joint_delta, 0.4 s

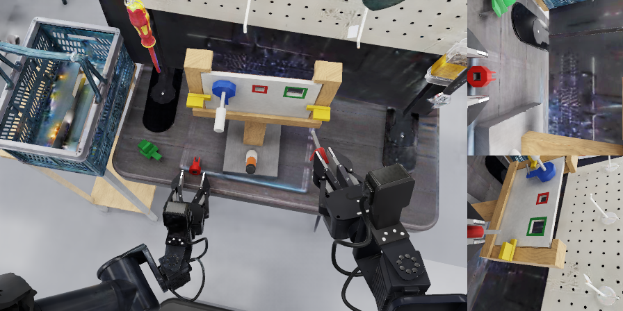R joints 8 -3 18 -139 7 62 15, 446 -55 289, 81 43 -41, 46 -89 -1, 14. L joints -19 29 -82 -65 50 -38 50, 442 183 29, 95 10 -29, 10 -100 -1, 42. Camera 231 46 857, 32 7 -94, 21 -98 0

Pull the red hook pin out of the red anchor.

R495484500499465501473486 L509484502530493480494501
